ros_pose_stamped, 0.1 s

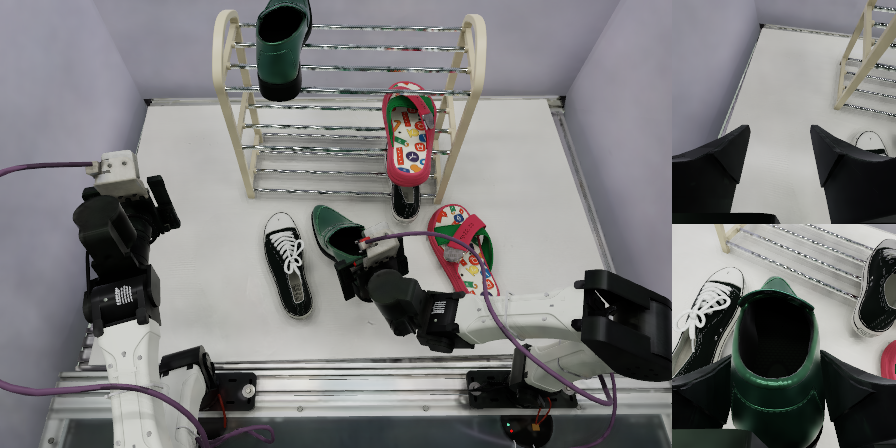R 224 1 142, 88 39 -27, 42 -90 7, 77. L 269 375 283, 95 20 -25, 21 -98 0, 59. Camera -169 48 948, 50 0 -87, -1 -100 0
right_pose: {position: {x: 0.2237, y: 0.0014, z: 0.1420}, orientation: {x: -0.773, y: -0.194, z: -0.595, w: 0.105}}
right_gripper: {position: 0.0769}
left_pose: {position: {x: 0.2689, y: 0.3748, z: 0.2828}, orientation: {x: -0.786, y: -0.086, z: -0.608, w: 0.064}}
left_gripper: {position: 0.0592}

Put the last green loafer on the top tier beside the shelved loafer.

right_pose: {position: {x: 0.2248, y: 0.0005, z: 0.1699}, orientation: {x: -0.753, y: -0.153, z: -0.627, w: 0.127}}
right_gripper: {position: 0.0661}
left_pose: {position: {x: 0.2700, y: 0.3753, z: 0.2850}, orientation: {x: -0.786, y: -0.083, z: -0.609, w: 0.064}}
left_gripper: {position: 0.0597}
